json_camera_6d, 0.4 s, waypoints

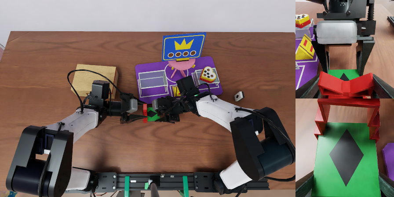R 40 66 758, -75 29 59, -9 -94 34, 58. L -16 47 691, 96 7 27, 3 93 -36, 50. Camera 793, 1 -35 -94
{"right": {"position": [0.040, 0.066, 0.758], "rotation": [-0.655, -0.199, -0.729, -0.094, -0.936, 0.340], "gripper": 0.058}, "left": {"position": [-0.016, 0.047, 0.691], "rotation": [0.279, -0.352, -0.894, 0.031, 0.933, -0.358], "gripper": 0.050}}

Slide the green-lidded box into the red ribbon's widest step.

{"right": {"position": [0.027, 0.068, 0.756], "rotation": [-0.692, -0.228, -0.685, -0.038, -0.936, 0.351], "gripper": 0.017}, "left": {"position": [-0.015, 0.047, 0.691], "rotation": [0.276, -0.352, -0.895, 0.028, 0.933, -0.358], "gripper": 0.008}}
